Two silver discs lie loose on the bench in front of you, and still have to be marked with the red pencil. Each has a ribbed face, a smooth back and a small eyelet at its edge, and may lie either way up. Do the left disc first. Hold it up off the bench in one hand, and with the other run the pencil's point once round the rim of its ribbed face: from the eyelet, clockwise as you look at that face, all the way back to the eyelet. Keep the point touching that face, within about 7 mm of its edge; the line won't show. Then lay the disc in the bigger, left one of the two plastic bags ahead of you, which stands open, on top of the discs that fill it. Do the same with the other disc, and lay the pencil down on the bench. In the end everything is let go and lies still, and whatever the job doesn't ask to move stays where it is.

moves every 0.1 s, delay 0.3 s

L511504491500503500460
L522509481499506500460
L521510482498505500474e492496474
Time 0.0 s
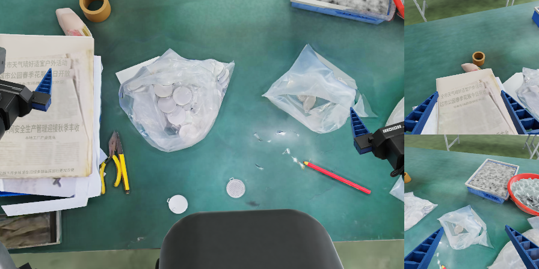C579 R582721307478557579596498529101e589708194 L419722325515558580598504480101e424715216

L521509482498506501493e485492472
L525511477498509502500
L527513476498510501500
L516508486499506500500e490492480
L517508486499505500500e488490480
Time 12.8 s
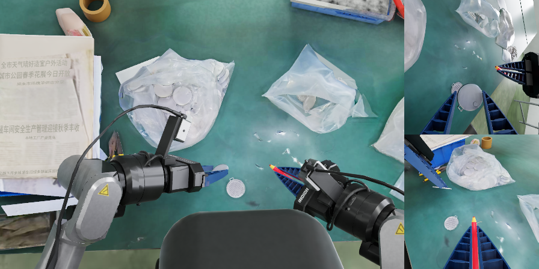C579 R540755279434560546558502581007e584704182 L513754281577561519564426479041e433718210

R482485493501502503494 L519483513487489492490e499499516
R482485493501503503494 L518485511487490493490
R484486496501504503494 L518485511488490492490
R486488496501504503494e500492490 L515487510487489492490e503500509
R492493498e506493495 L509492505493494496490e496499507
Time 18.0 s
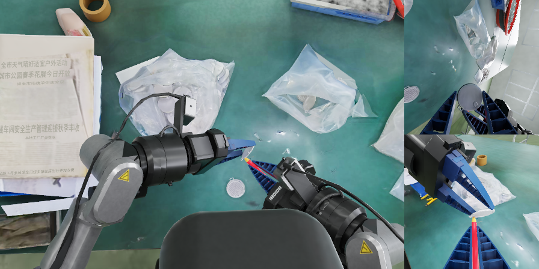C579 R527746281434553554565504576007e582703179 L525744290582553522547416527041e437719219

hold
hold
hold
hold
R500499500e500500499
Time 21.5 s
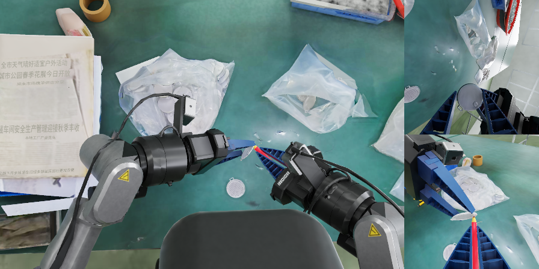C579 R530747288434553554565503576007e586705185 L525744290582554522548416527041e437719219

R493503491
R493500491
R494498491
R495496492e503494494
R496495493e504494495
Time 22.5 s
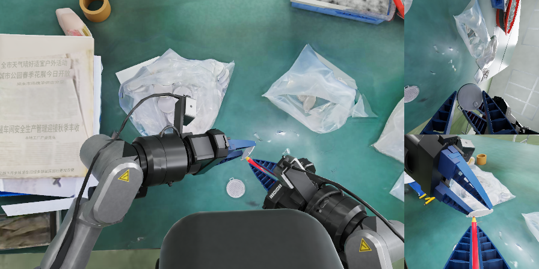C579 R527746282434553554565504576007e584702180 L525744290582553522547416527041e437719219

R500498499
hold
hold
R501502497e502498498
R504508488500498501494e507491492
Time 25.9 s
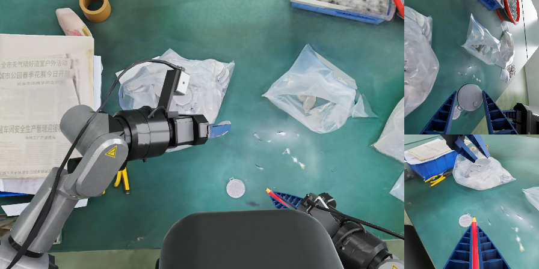C579 R538756267434553554565504576007e593688171 L510748303572564525569431477041e424712233

L483506515513509509490
L483507515513509509490
L483508515513509510490
L482509515513508510490
L483510514513509509490
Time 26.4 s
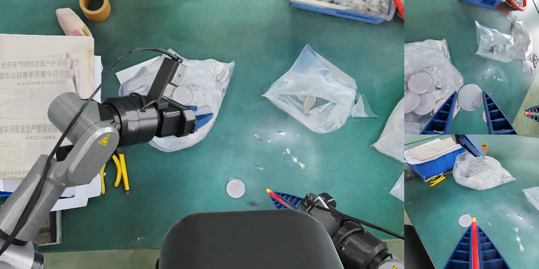C579 R538756267434553554565504576007e593688171 L502750311566569530572453449041e419708237

L483512514513509509490
L485513513512508509490
L487514510511508508490
L491510506507505505490
L494510503506504505490
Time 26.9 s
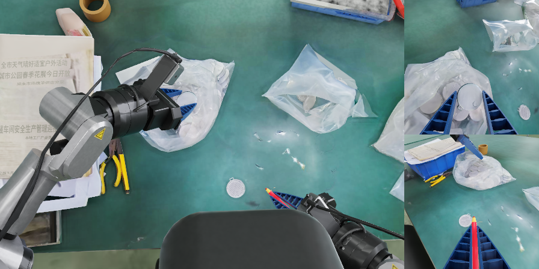C579 R538756267434553554565504576007e593688171 L493756319560571538568480429041e416705239

L496511502508505506490
L497512500507505505490e503504494
L497510499504504504490
L499508500
L500507500
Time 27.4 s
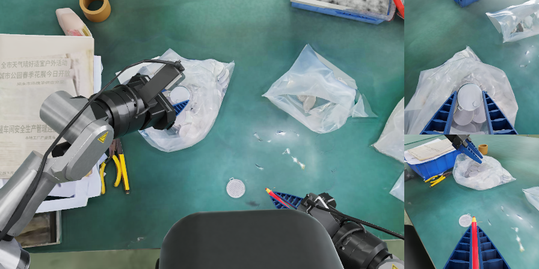C579 R538756267434553554565504576007e593688171 L490761321557571542561499421041e416705238

L501507499
L500507499
L500507499
L500505498
L500502498
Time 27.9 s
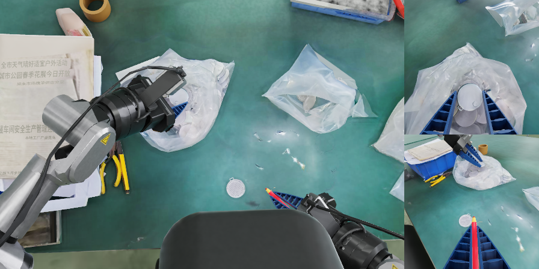C579 R538756267434553554565504576007e593688171 L490764322556571543560501420041e417706238

L500501498
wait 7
L500503500
L500504500
L500505500
L501504500
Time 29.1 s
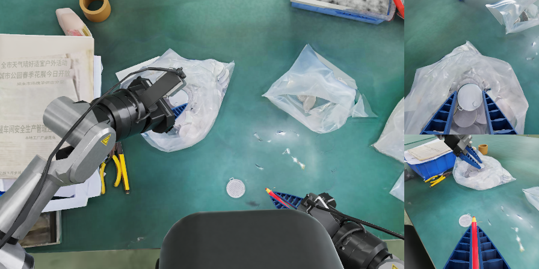C579 R538756267434553554565504576007e593688171 L490765321556571542560500420041e417706237

L501504500
L501504500
L500504500
L500504500
L501504500
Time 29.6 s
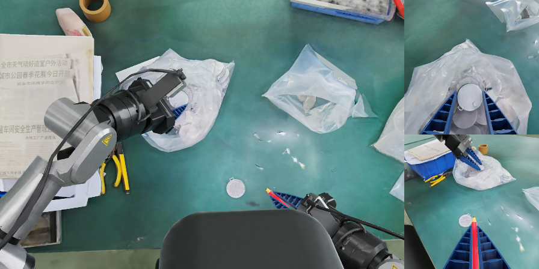C579 R538756267434553554565504576007e593688171 L490767321556571542560500420041e417707237

L500505500
L500500500
L500500500500500500490
hold
hold
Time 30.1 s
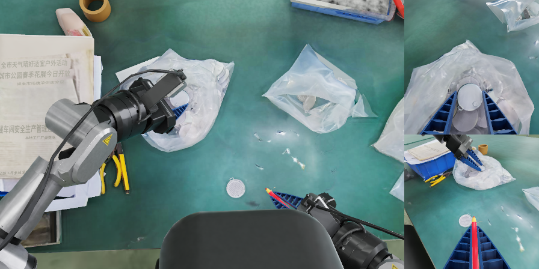C579 R538756267434553554565504576007e593688171 L490767322556571543560500420041e418707237

hold
hold
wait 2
L500500500500500500514
L500500500500500500511
L500500500500500500506
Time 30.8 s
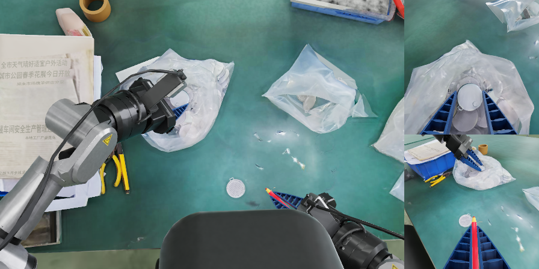C579 R538756267434553554565504576007e593688171 L490767322557570543560500420041e418707237

hold
hold
hold
L500492500
L500484500
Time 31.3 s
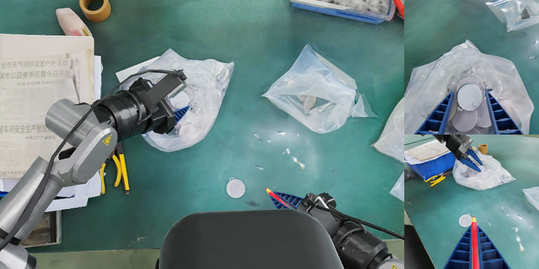C579 R538756267434553554565504576007e593688171 L490767322557570543560500420051e417707237

L500470501501503500500
L501460500501507500500
L504451497501511500500
L507449493501513500500
L514455483501513500500
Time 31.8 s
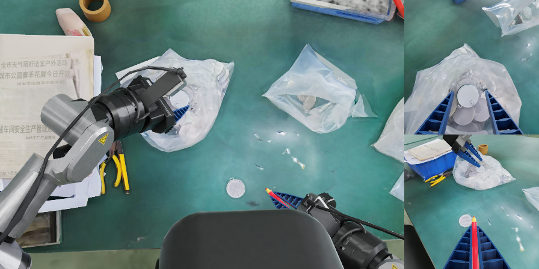C579 R538756267434553554565504576007e593688171 L491757320559571539556499417051e415704239

L519462473501513500500
L521483469501512500500
L520499472501511500500e505507496
L518508471500510500500e507510494
L518512473500509500500
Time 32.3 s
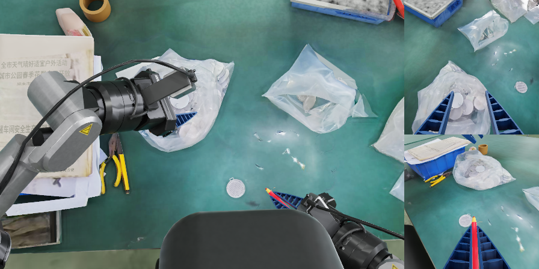C579 R538756267434553554565504576007e593688171 L498738310566570526536501407051e411698244

L518518473500509500500
L517518474499509500500
L516521476499509500500
L515523477500509500500
L514524477499509500500
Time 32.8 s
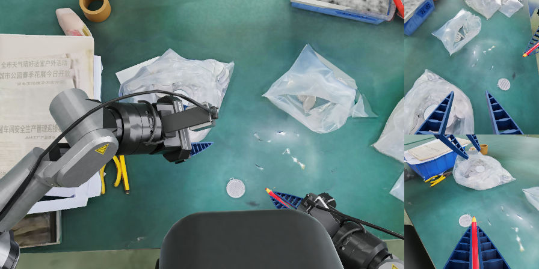C579 R538756267434553554565504576007e593688171 L507745296569571514519501402051e413702242

L514525479499509500500
L514526479499509500500
L513525478499508500500
L512525480499508500500
L511524483499508500500
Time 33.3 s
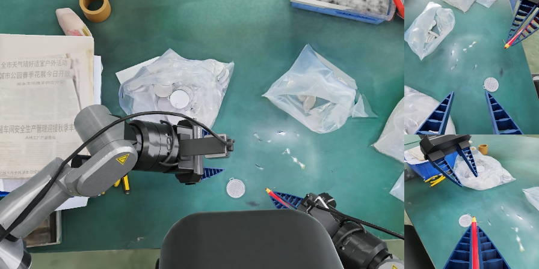C579 R538756267434553554565504576007e593688171 L514758285571571502502501400051e418705240

L510520486499506500500
L508515489500505500500e511507497
L506509493500504500500
L504508494500503500500
L504508495500504500500
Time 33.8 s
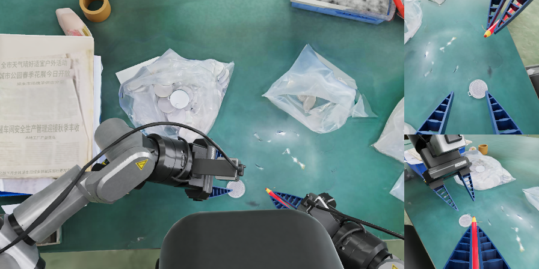C579 R538756267434553554565504576007e593688171 L519769277570571492489500401051e423708240

L504507495499504500500
L503505497500504500500
L503505497500503500500
L503504496500503500500
L503504496
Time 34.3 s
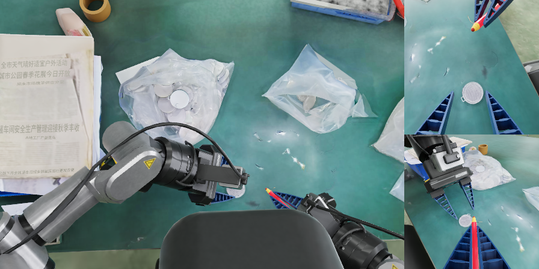C579 R538756267434553554565504576007e593688171 L520773275569571488482500402051e426710240

L502504497500503500500
L502503498
hold
hold
hold
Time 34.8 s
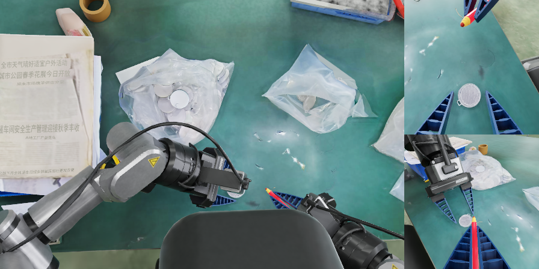C579 R538756267434553554565504576007e593688171 L521775273569571485478500402051e427710241

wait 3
L500502500
L500505500
L500506501
L501505500
L501505500
L500506500
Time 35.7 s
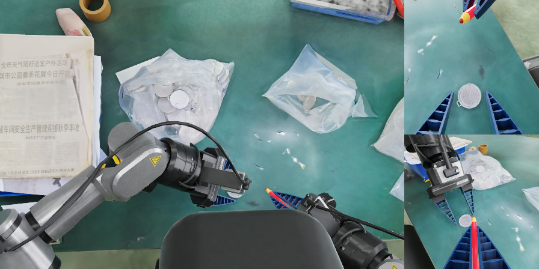C579 R538756267434553554565504576007e593688171 L521777273569571484478500403051e428710241

L500505500
L500503499
L500502499
L500502499
L500503499
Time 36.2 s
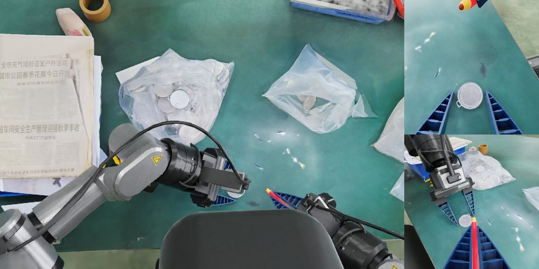C579 R538756267434553554565504576007e593688171 L521779273569571485478500403051e429711241

L500504499
L500500500
L500500500
hold
hold
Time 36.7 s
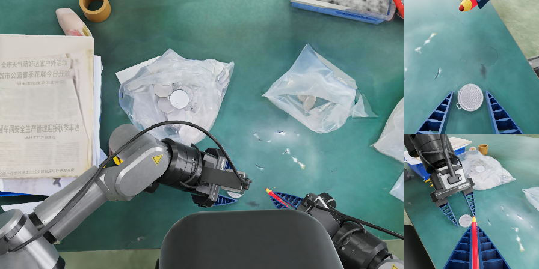C579 R538756267434553554565504576007e593688171 L522779273569570485478500402051e429711241

hold
L499501499
L498501499
L498501499500500500495
L498501499500500500495
L498501500500500500494
L498501500500500500494
L498501500500500500494
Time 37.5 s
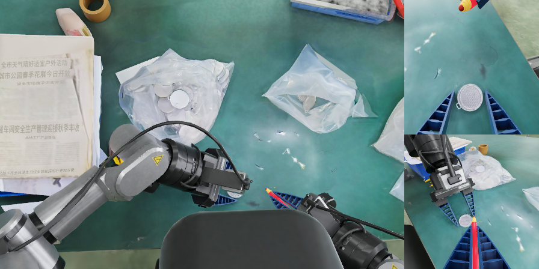C579 R538756267434553554565504576007e593688171 L522779273569571484478500403047e429711241

L498501500500500500494
L499501500500500500495
L499501500500500500495
L498501500500500500507
hold
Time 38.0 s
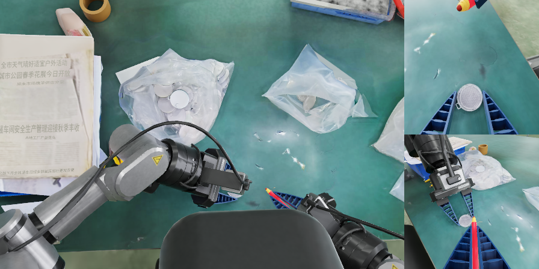C579 R538756267434553554565504576007e593688171 L522779273569571484477501403041e429711241

hold
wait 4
L500494501502498500490
L500486503504498500490
L506473510511496498490
L510465517517494497490
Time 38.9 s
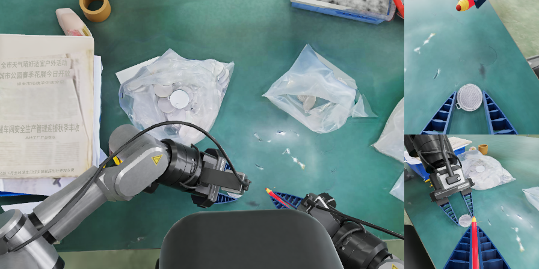C579 R538756267434553554565504576007e593688171 L521779273569571486478501402041e428711240

L514464520519494497490
L515467524518494497490
L516469527518493496490
L517470529518493496490
L516475524518494497490
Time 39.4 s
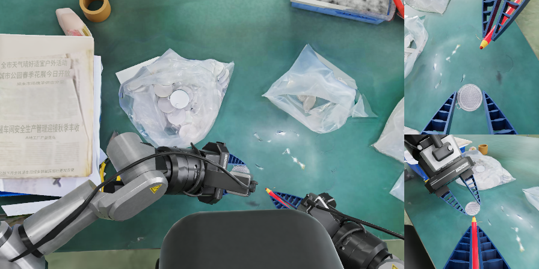C579 R538756267434553554565504576007e593688171 L525765282571570512488529405041e425712234

L515478522518493497490
L510487510526511506490
L506494500535528516490
L501497500539532521490e482484526
L503497499538532521490
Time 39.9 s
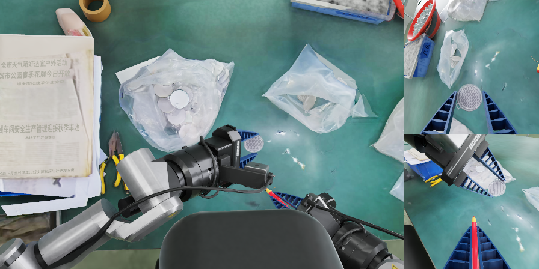C579 R538756267434553554565504576007e593688171 L531754294571559539490563423041e428714231

L504497498521518511490
L503497499505505503490
L502498499
L503496500
L503497499
